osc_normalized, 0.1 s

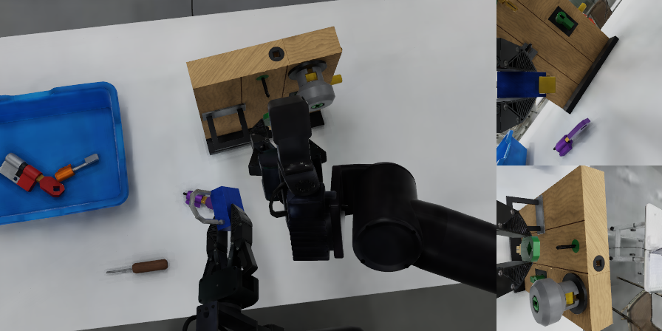R 488 -32 271, 67 4 -74, 7 -100 0, 30. L 380 53 132, 92 -10 -39, -15 81 -57, 28. Camera 233 38 1178, 22 -2 -98, -11 -99 0

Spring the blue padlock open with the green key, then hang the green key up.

[0.000, 0.000, 0.000, 0.000, 0.000, 0.000, 0.99, 0.025, -0.009, 0.000, 0.098, 0.010, -0.030, 1.00]
